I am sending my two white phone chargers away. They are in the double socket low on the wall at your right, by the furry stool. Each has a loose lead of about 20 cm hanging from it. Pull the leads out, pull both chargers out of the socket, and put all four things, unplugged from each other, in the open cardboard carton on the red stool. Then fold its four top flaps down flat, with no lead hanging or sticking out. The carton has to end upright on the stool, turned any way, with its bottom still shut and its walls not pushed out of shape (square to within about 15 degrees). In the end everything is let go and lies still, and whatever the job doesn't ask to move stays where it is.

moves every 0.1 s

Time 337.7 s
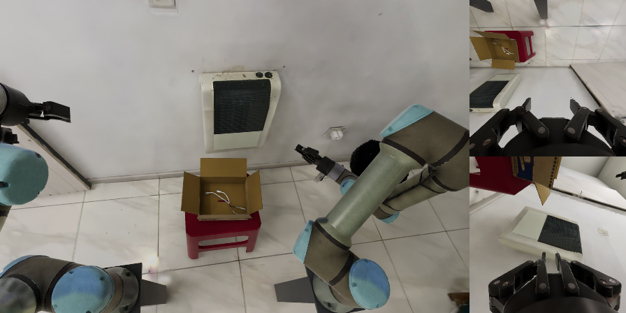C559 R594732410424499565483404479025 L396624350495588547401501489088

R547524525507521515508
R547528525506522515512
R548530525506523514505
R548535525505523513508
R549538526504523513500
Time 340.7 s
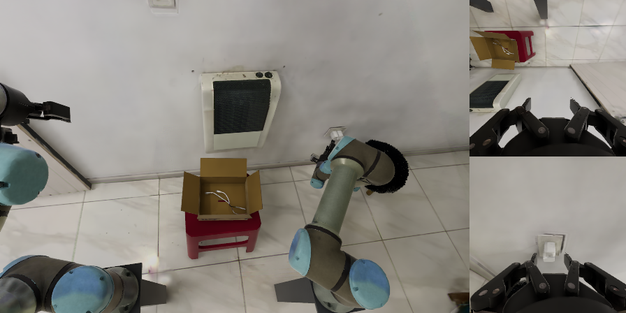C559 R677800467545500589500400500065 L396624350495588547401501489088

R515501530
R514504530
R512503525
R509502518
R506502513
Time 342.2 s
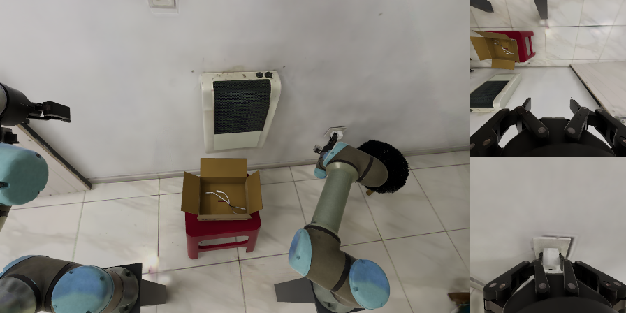C559 R685800481545501589500400500038 L396624350495588547401501489088

hold
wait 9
R500500497
R501500493
R501500489
R502500489
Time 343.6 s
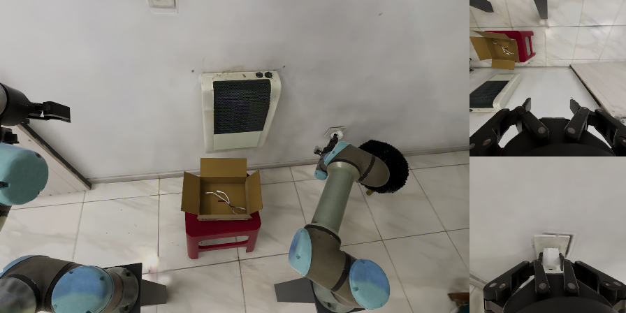C559 R685800478545500589500400500038 L396624350495588547401501489088

R502500489
R502499489
R503497483
R502496478
R498487472
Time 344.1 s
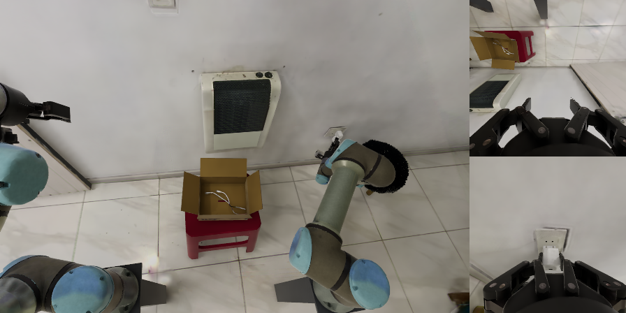C559 R685800471545501589500400500038 L396624350495588547401501489088

R492480471
R487473470
R486472472
R491481483
R497491494
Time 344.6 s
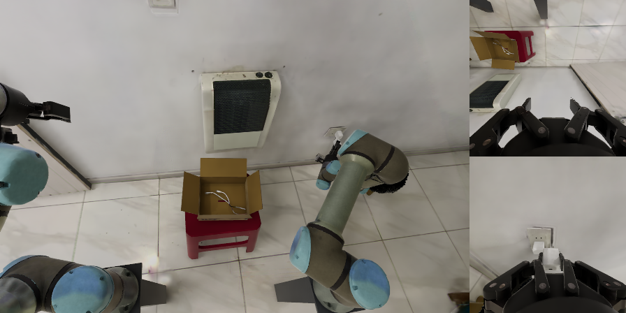C559 R680790459545500589500400500038 L396624350495588547401501489088

hold
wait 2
R493495496498498500490
R485489491495496500490
R470477483491494500490
R461469478488492501490
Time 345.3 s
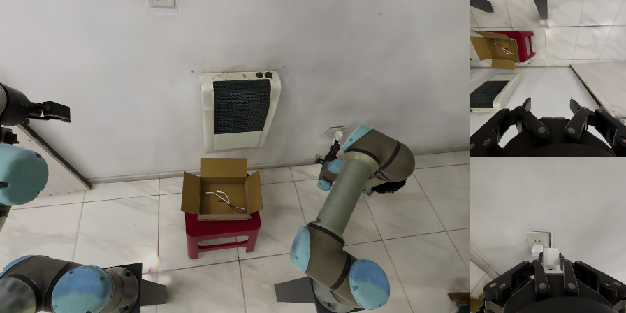C559 R673785455540507591500400508038 L396624350495588547401501489088

R451462473486491501490
R448460472485490501490
R446459471485489501490
R446460471485489501490
R445461470485489501490
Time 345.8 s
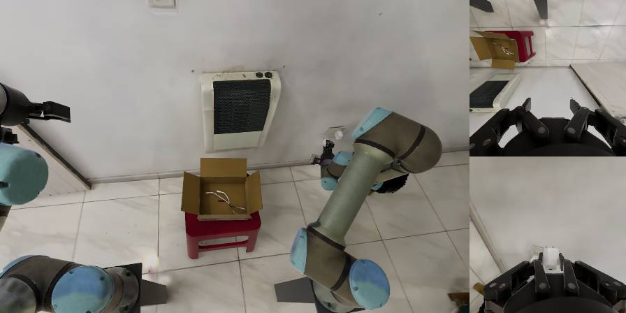C559 R649767442524530592499405532038 L396624350495588547401501489088

R444462469485489501490
R444463469484489501490
R443464468484489501490
R442466468485489501490
R442468467485489501490
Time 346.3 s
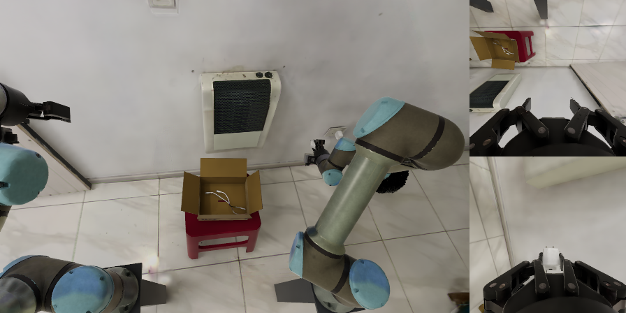C559 R623751427508553584493416554038 L396624350495588547401501489088

R441471466485490501490
R441472465484490501490
R440474465485489501490
R440475465485489501490
R439477465485489501490
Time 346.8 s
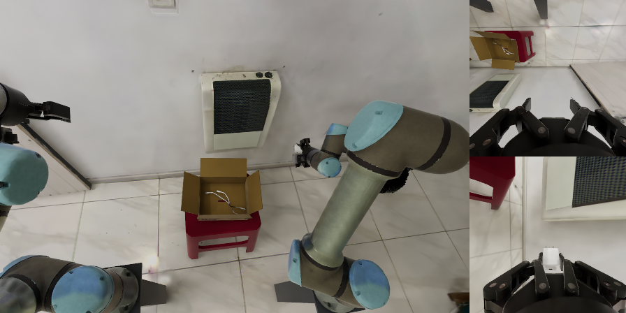C559 R596739411494572569484431571038 L396624350495588547401501489088

R439479464485490500490
R439481465485489500490
R438483464485489501490
R438485464484489501490
R437487463484490501490
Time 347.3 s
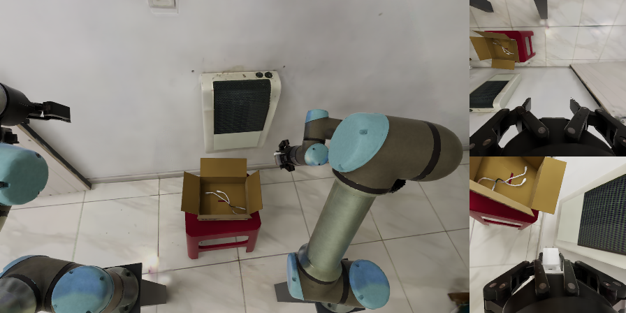C559 R567731394483587546471450582038 L396624350495588547401501489088

R437489463485490501490
R437491462485490501490
R437494462485489501490
R437495462484489501490
R437497462484489501490
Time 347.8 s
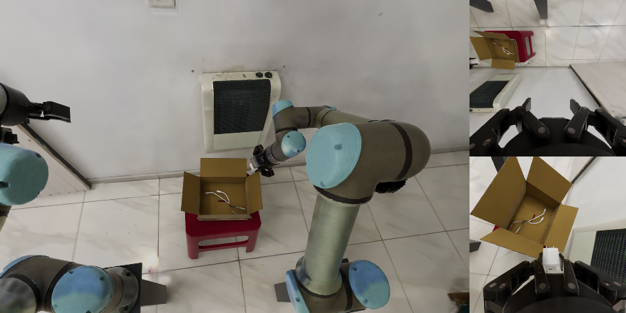C559 R538727377476595520458471586038 L396624350495588547401501489088

R437498461484490501490
R436499461484490501490
R436500461484490501490
R437500462485489501490
R439500462485489501490
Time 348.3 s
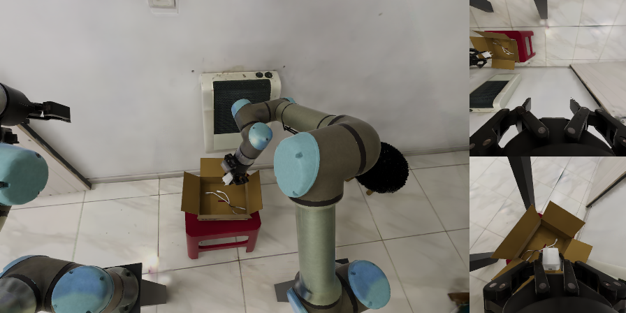C559 R509726359473596492444491582038 L396624350495588547401501489088

R448499467487491501490
R457500473489493501490
R477500485494496501490
R490501493497498500490
hold
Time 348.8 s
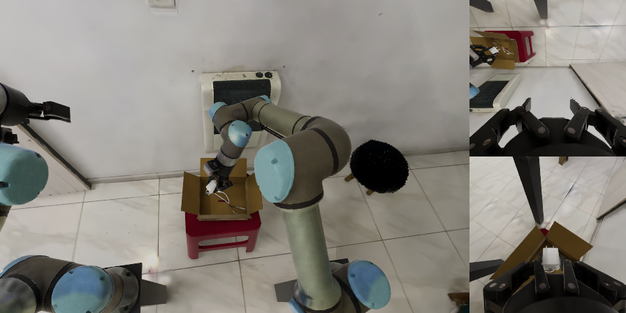C559 R495726351473594478437500578038 L396624350495588547401501489088

hold
hold
hold
R500513499
R500525499
R499543499
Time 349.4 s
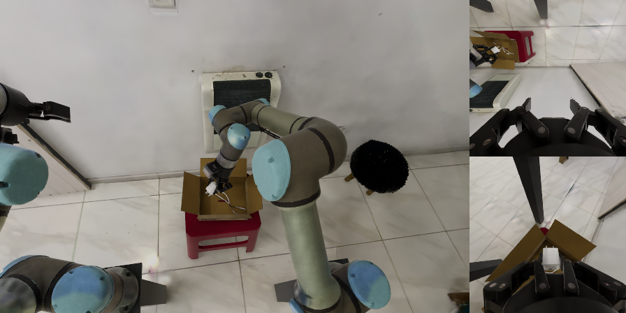C559 R495732351473594478437500578038 L396624350495588547401501489088

R499552498
R498555498498501503490
R498552497496501505490
R496549497494500508490
R496549497493500509490
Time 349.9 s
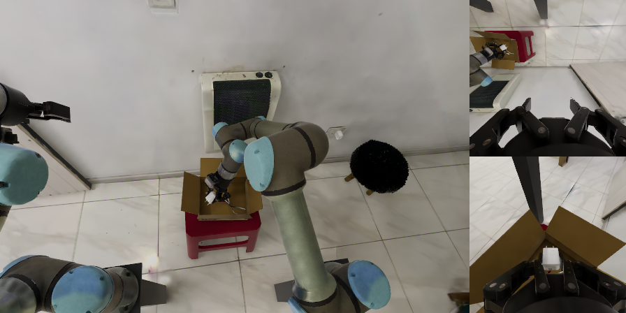C559 R494756349467591473438500578038 L396624350495588547401501489088

R495547498492500510490
R496546498492500510490
R496537499494500508490
R498529500497500505490
R499521500
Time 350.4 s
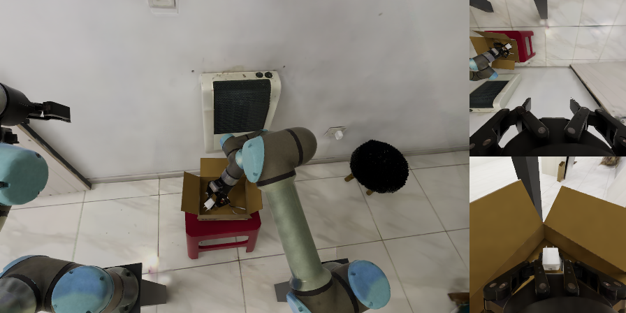C559 R492773348457583465438500578038 L396624350495588547401501489088

R500519500
R500513501
R500509501
R500504501500500500518
R500502500500500500518
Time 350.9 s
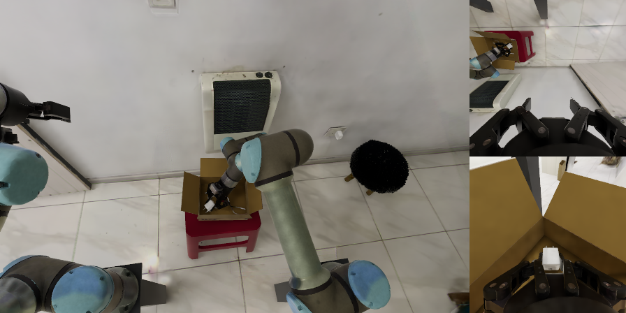C559 R492778348456583465438500578041 L396624350495588547401501489088

R500500501500500500518
R500500500500500500512
hold
hold
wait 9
R500487500
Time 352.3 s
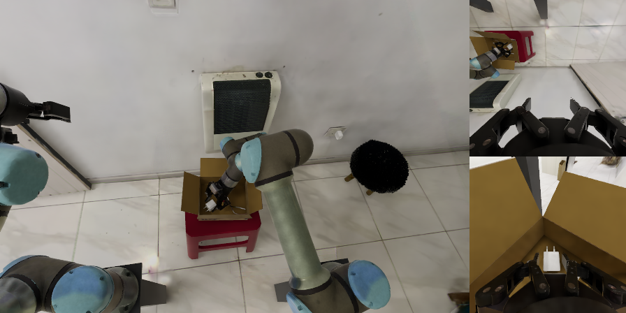C559 R492778349456583465438500578056 L396624350495588547401501489088

R501474500
R505456503
R510449507
R515438510501501500500
R518431511
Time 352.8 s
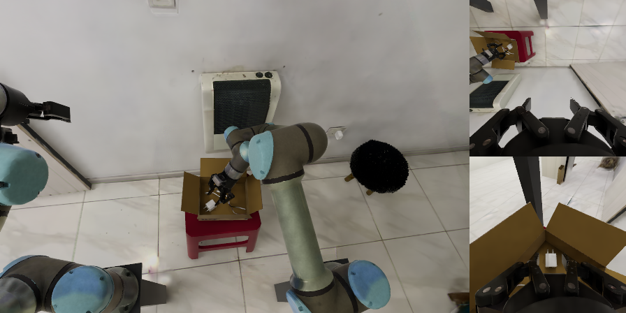C559 R496757351456583466438500578056 L396624350495588547401501489088

R516426510507506499500
R513425509512509498500
R521431515516512497500
R533437521516512497500
R550457530516512497500
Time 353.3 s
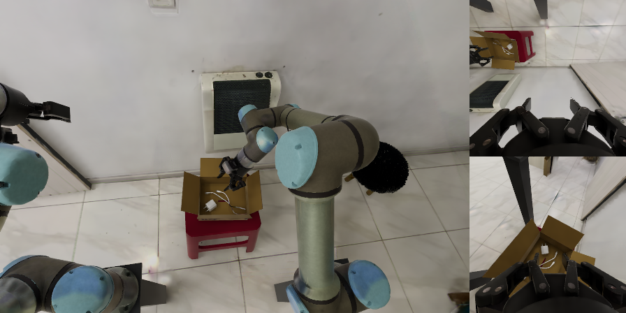C559 R507726357456589489450486586056 L396624350495588547401501489088

R558470534516512497500
R565489538515512497500
R565495538515512497500
R566500538515512497500
R566500538516512497500
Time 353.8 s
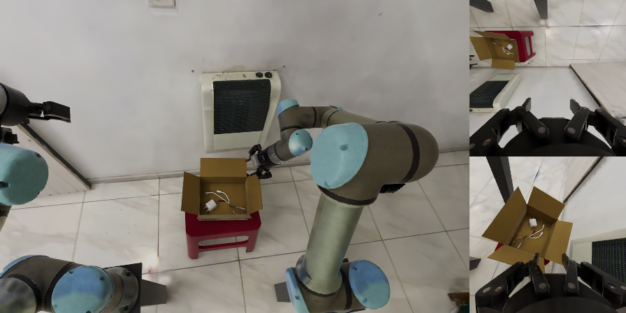C559 R537722374461590519466466588056 L396624350495588547401501489088

R567500538516512497500
R567501538516511497500
R567504538515511497500
R566507538515512497500
R566510537515512497500
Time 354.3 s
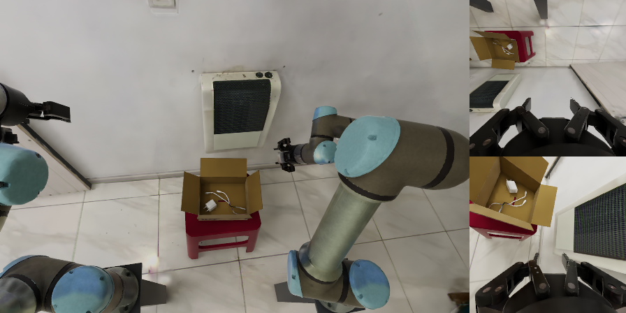C559 R567724392472583548480447582056 L396624350495588547401501489088

R565512536516512497500
R565517535516512497500
R564521535515512497500
R563526534515512497500
R562528533515512497500
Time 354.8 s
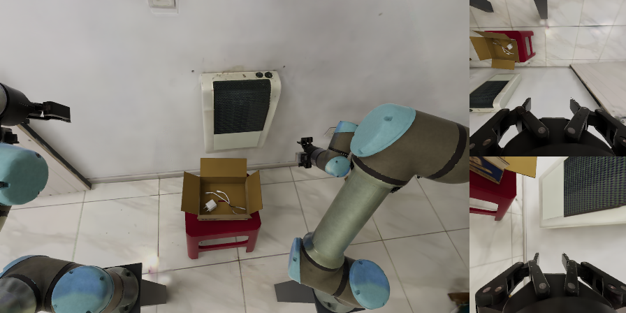C559 R597733409488569571491428569056 L396624350495588547401501489088

R560532531515512498500
R559534531515511498500
R558539530515511497500
R556541529515512497500
R555543528515512497505
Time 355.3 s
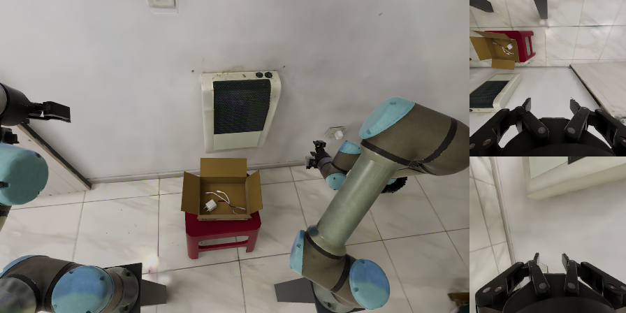C559 R624750423505550587499413550056 L396624350495588547401501489088

R555544528515512497505
R555545527515512497506
R555545527515512497500
R554545527515512498500
R554546527515512497500
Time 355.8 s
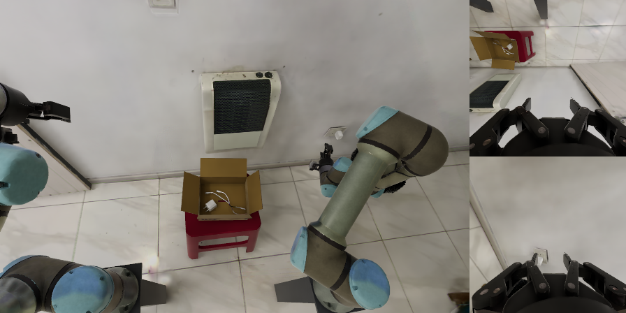C559 R649771436524527593502404527062 L396624350495588547401501489088

R554546527515512497500
R554546526515512497500
R553544529515512498500
R552543532516512497500
R545537537511508498500
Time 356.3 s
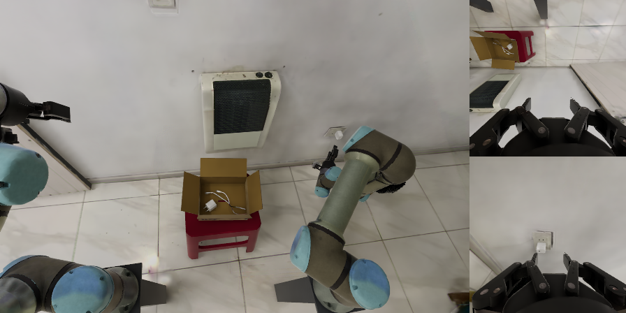C559 R673791449543503590500400503062 L396624350495588547401501489088

R536532539506504499500
R528524541
R525521540
R514511525
R505505511
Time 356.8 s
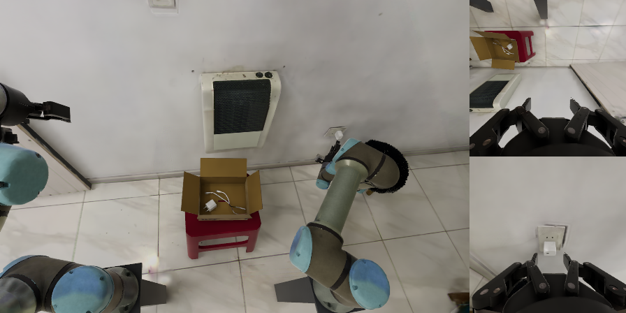C559 R684801465544500590500400500062 L396624350495588547401501489088

hold
R500498501
hold
hold
R500498501
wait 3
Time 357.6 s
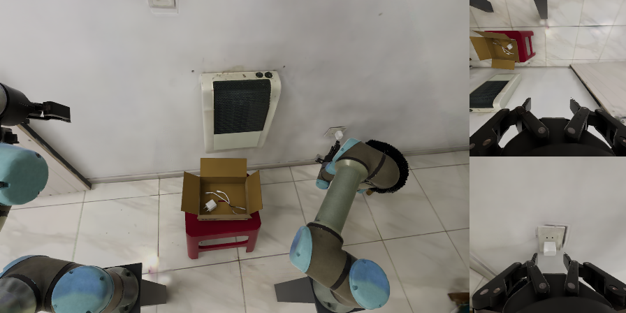C559 R684801465544500590500400500062 L396624350495588547401501489088

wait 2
R506500511
R511500522
R516501531
R515503531
R513503526
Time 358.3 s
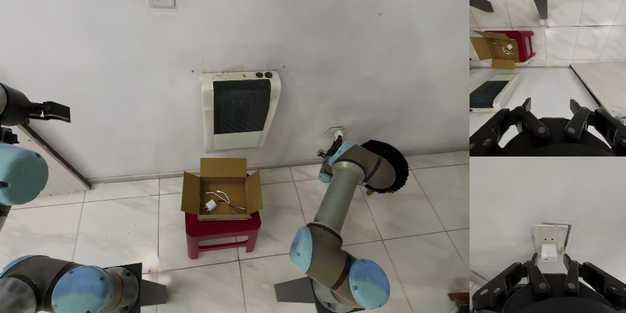C559 R690800476544499590500400499062 L396624350495588547401501489088

R509503519
R507504513
R506503513
R504504509
R502503506
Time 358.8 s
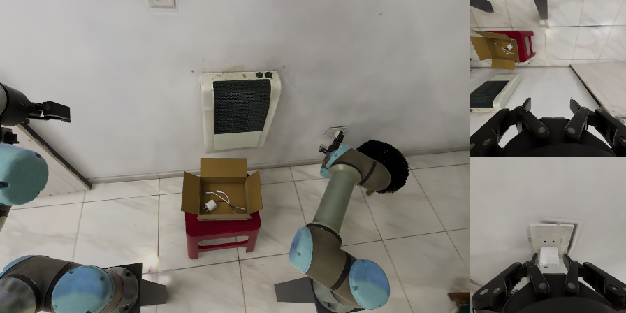C559 R693800483544500590500400499062 L396624350495588547401501489088

R501504502499500500460
R500503500499500500460
R500504499499500500460
R500501500500500500460
R500500500500500500460
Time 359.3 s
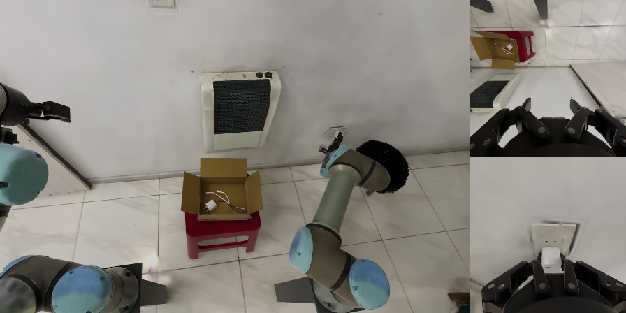C559 R693801483544501590500400500042 L396624350495588547401501489088

R500500500500500500460
R500500500500500500460
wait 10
R501500496
R501500492
R502500489
R502500489
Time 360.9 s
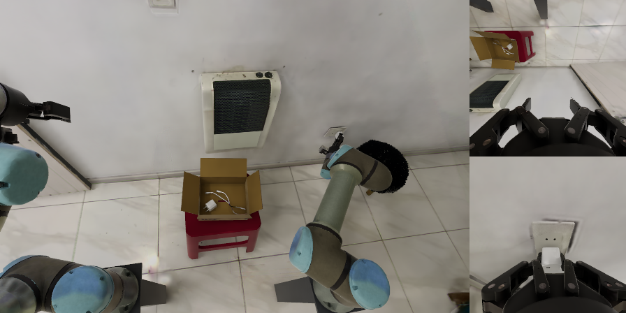C559 R694801481544500590500400500042 L396624350495588547401501489088

R502500489
R502500488
R502498482
R502497477
R497488471
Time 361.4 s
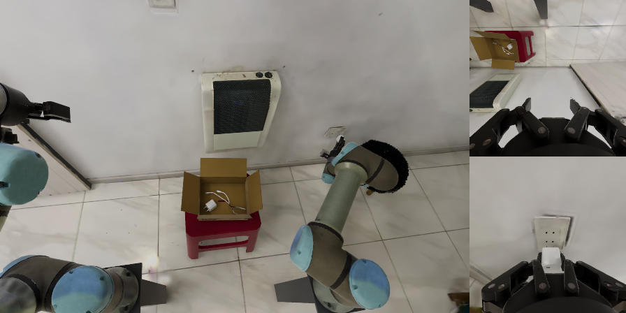C559 R694800473544501590500400501042 L396624350495588547401501489088

R492481469
R486473469
R486473471
R490482482
R497492493
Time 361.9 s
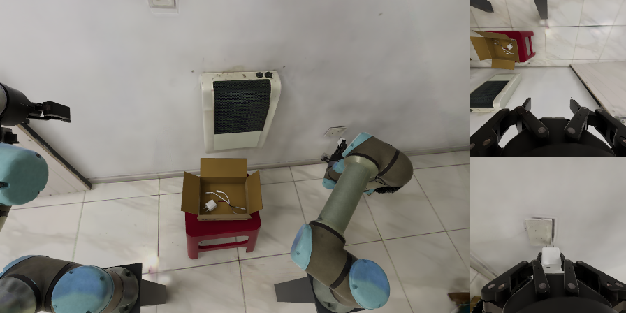C559 R689791461544500590500400500042 L396624350495588547401501489088

hold
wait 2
R492493495502496498490
R484486490504492496490
R470474481507485493490
R462467477508481491490
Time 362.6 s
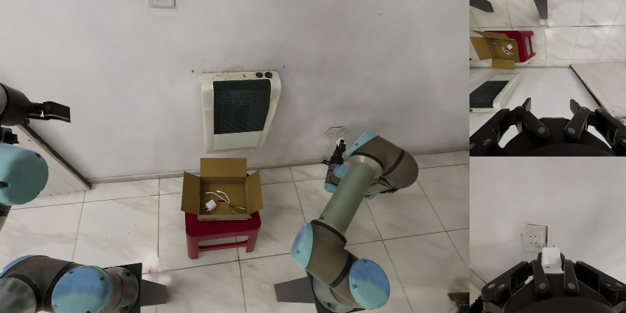C559 R682784457532493594495400494042 L396624350495588547401501489088

R454461473509478489490
R453460473508478487490
R453461472507478486490
R454462472506478485490
R454464472504478484490
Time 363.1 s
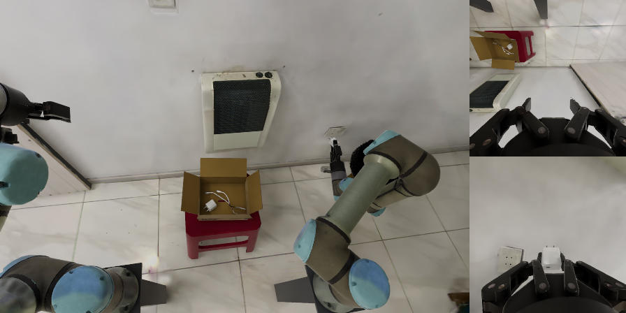C559 R660767444494478597479405478042 L396624350495588547401501489088

R453465472503478483490
R454467472502479482490
R454469472502479482490
R455471473500479482490
R455473473499479482490
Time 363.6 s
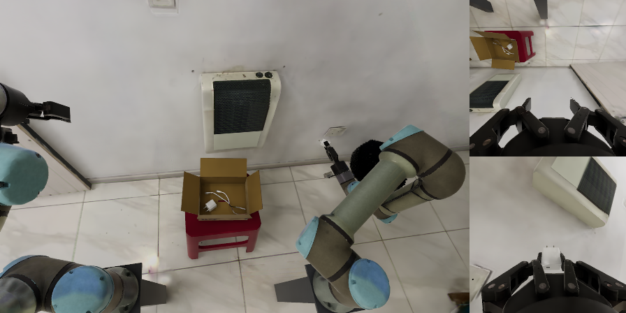C559 R638752432456483588463414465042 L396624350495588547401501489088

R456475474499480482490
R456477473499480482490
R458479474498480482490
R458480474497479481490
R458482476497479482490
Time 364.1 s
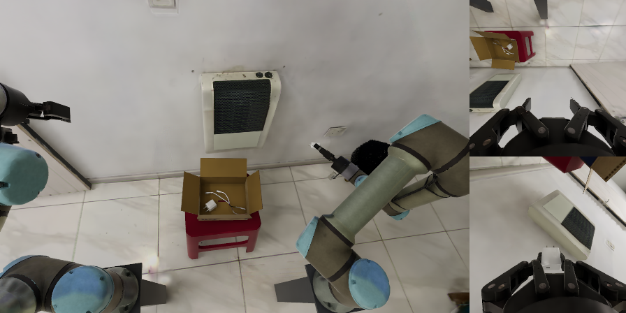C559 R619742420427503569452426453042 L396624350495588547401501489088

R459483476497479482490
R460486476497479482490
R461487476497479482490
R462488477498479482490
R463489477498479483490
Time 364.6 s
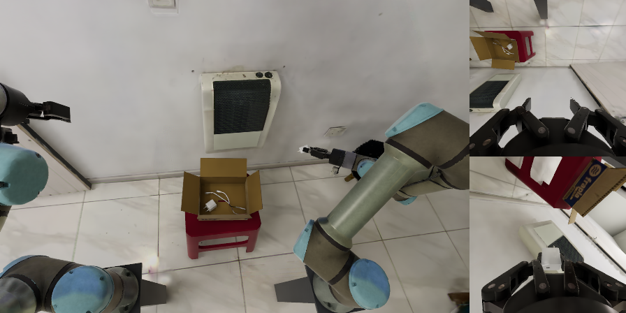C559 R601735409413529540451438439042 L396624350495588547401501489088

R464490478498479482490
R464491478498479483490
R465491479499479482490
R466492478499479483490
R467492480500478482490
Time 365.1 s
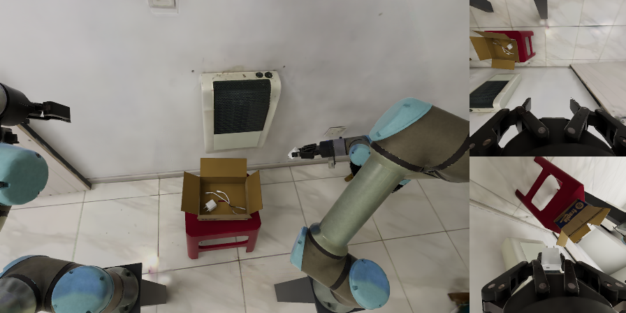C559 R585731399417554510458449425042 L396624350495588547401501489088

R468493480500478483490
R468494481501478483490
R469495481501479483490
R469496481502479483490
R469496482503478483490
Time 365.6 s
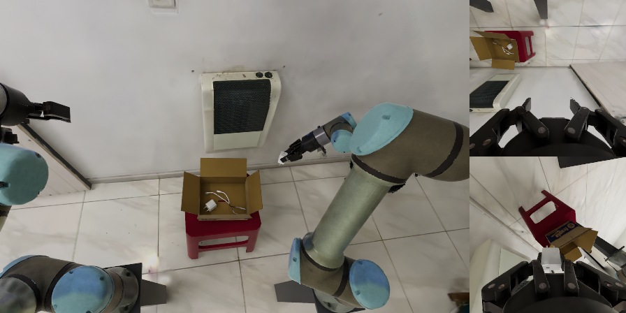C559 R570729390436575485474460412042 L396624350495588547401501489088

R470496482504478483490
R470496483505478483490
R470497483505479483490
R470497483506479484490
R470498483507479484490
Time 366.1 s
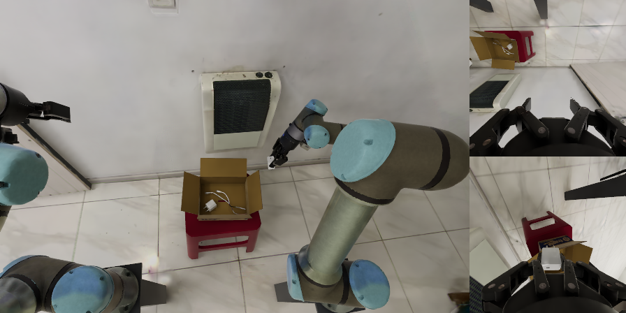C559 R556728382466590474498472404042 L396624350495588547401501489088

R470498483507478484490
R470500482508479484490
R470499483509479485490
R470499483511479485490
R469499482511479485490
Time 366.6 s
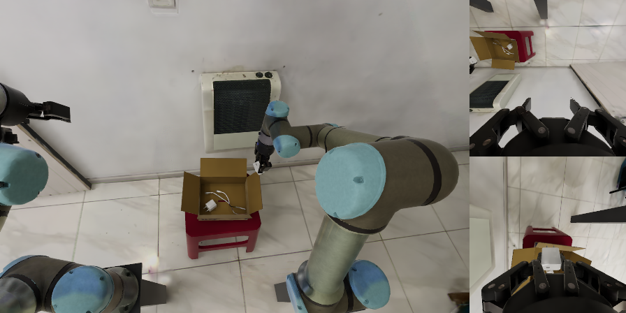C559 R542727374498598482525483405042 L396624350495588547401501489088

R469500482512480485490
R468500482512480486490
R467500483514480487490
R467499482514480487490
R467500482515481488490
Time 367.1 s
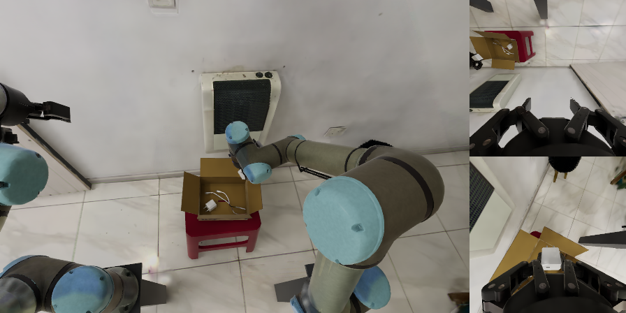C559 R527726366521597507552495415042 L396624350495588547401501489088

R467500481516482488490
R479501488510489493490
R492502494504495497490
R501502500
hold
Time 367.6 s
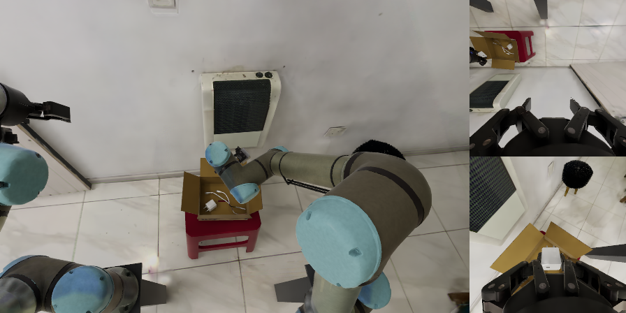C559 R520726363527594521563500422042 L396624350495588547401501489088

hold
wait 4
R501513500
R501525500
R502542500
R502551500
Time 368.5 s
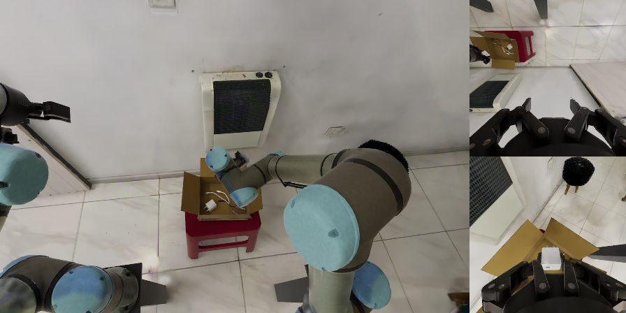C559 R521737363527594521563500422042 L396624350495588547401501489088

R503555501502501498490
R503552501504501495490
R504548502507500492490
R504547503508499491490
R504545503508500490490
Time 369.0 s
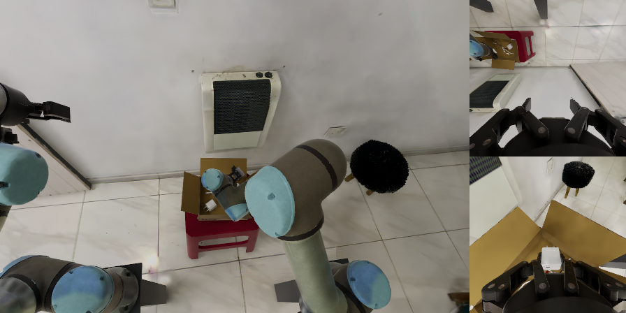C559 R523760363536589528562500422042 L396624350495588547401501489088

R503545502508500490490
R502536502506500493490
R501528501504500496490
R500520502
R499519501
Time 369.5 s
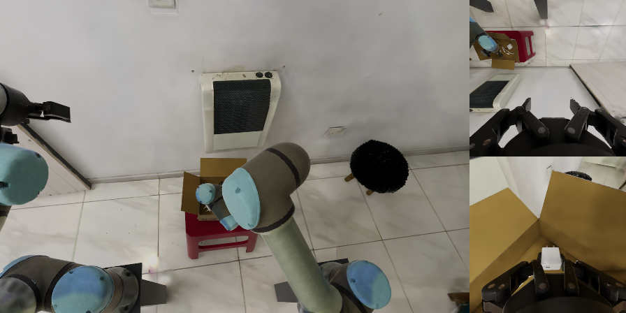C559 R524775364544583534562500421042 L396624350495588547401501489088

R499513501
R499508501
R499503501500500500518
R499501501500500500518
R499499501500500500518
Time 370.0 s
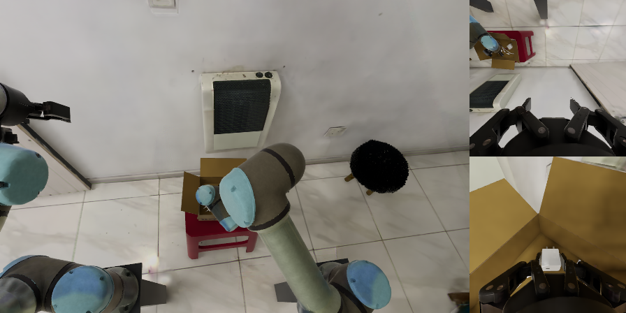C559 R524778364544583534562499421054 L396624350495588547401501489088

R499499501501500500512
hold
hold
hold
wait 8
R500490500 L505511500499501498500
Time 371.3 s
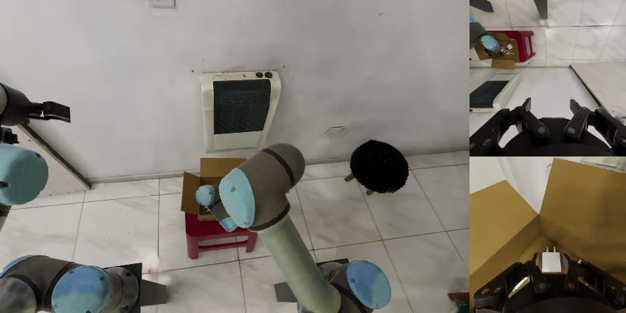C559 R524778364544583535562500421060 L396624350496588547401501489088

R500480500 L510522501499501497500
R500463500 L518541502498502494500
R500453500 L523551502498502493500
R500444500 L528561502497503491500
R500441500 L529563502496504491500
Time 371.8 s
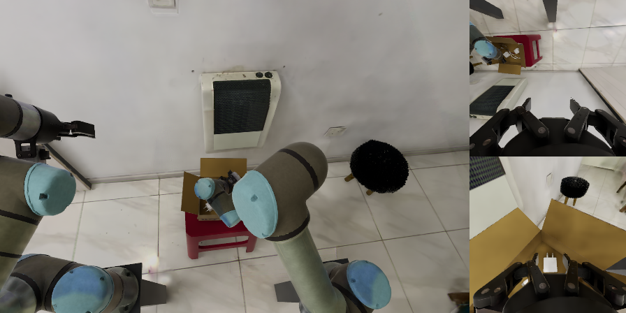C559 R524759364544583535562500421060 L405645351506590544401511492088

R501441500 L530565503496504491500
R501441500 L530565503496504491500
R508448498 L531565502497503491500
R514453498 L531564502496503491500
R520469497498500505488 L528553502497503492483
